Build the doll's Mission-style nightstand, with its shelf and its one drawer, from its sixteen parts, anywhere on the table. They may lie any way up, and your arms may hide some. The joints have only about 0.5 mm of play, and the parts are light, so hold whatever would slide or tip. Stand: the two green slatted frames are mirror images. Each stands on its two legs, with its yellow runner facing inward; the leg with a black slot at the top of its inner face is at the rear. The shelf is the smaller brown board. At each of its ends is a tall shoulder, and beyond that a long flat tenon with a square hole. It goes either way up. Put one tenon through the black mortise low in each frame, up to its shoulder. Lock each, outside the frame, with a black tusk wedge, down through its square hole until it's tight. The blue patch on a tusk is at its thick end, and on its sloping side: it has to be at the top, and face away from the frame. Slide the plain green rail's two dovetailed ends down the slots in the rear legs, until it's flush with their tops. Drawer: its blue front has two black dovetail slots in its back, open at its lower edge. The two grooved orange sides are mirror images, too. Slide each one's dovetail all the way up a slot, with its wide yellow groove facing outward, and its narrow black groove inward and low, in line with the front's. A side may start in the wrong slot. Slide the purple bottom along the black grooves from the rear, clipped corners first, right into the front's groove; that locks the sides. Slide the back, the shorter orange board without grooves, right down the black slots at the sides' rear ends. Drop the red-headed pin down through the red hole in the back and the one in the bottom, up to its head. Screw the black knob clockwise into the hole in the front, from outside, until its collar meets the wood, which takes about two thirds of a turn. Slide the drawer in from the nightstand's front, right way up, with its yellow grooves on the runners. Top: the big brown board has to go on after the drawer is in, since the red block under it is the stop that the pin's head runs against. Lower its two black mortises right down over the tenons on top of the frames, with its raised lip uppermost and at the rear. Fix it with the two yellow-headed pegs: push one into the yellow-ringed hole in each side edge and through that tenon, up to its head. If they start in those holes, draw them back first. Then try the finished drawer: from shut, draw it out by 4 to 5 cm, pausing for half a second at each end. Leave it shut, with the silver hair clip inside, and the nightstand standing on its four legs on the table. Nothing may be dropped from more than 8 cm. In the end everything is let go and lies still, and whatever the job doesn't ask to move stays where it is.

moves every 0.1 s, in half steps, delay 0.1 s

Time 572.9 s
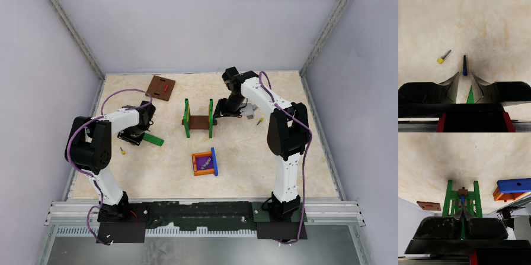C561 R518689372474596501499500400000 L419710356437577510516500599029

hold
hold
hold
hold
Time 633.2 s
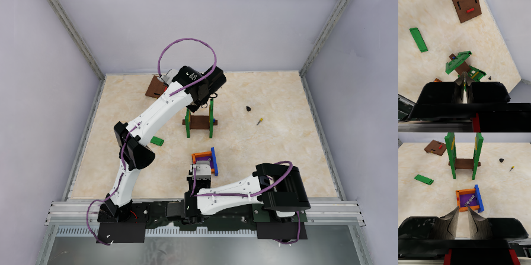C561 R499685313500529596600502500022 L491662371463571560565474571000

L505474518543508529500
L501472517542506521500
L496472517538504516500
L496474517534502511500
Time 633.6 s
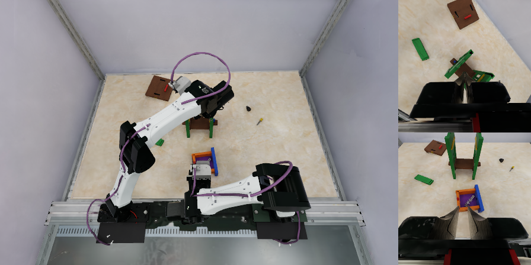C561 R499685313500529596600502500022 L492667372458561567571477566000

L496472517530502506500
L497470515527502503500
L495468511523500501500
L496466509522500500500
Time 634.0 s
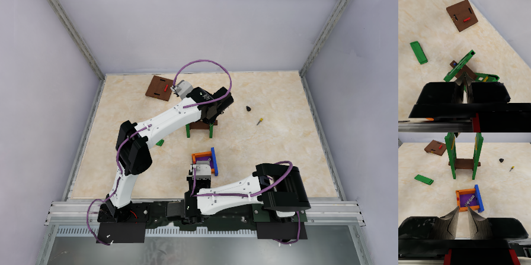C561 R499685313500529596600502500022 L491671373457557570573477564000

L494468508521500502500
L490472508518498502500
L492468509518498502500
L492462509519498501500
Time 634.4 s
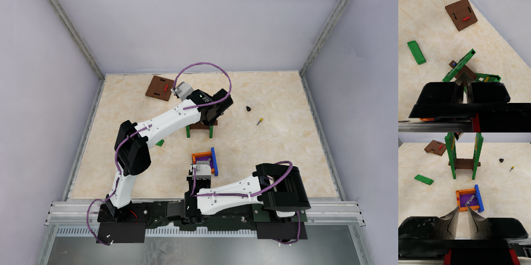C561 R499685313500529596600502500022 L491673373457556571573475563000

L491460506518498502500
L489460505518498502500
L488456507518498502500
L488456507518498502500
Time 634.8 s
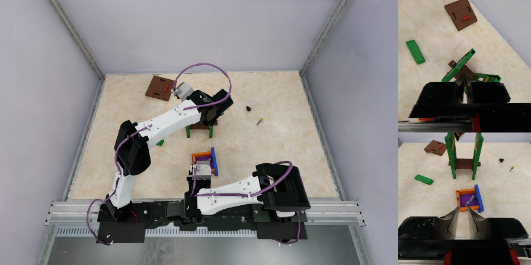C561 R499685313500529596600502500022 L491673373458556571573474563000

L491460506515498503500
L495470504512500503500
L499488502507500504500
L502500501
